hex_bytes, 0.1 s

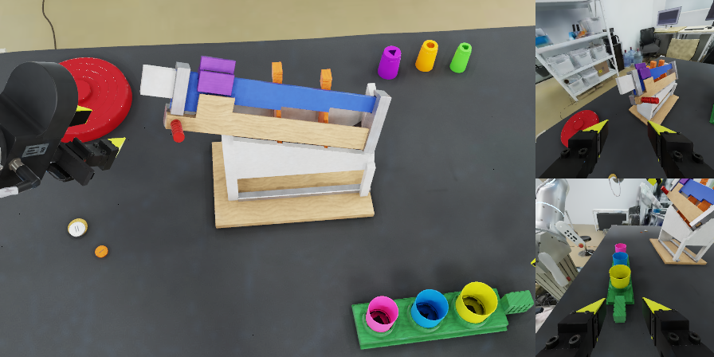R 376 760 304, -77 64 -8, -12 -1 99, 46. L -199 577 413, 40 69 60, 76 12 -64, 54. Camera 842, 0 85 52, 100 0 0

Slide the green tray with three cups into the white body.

7F17F180A80080080076E7937D37E275182A87A5F1
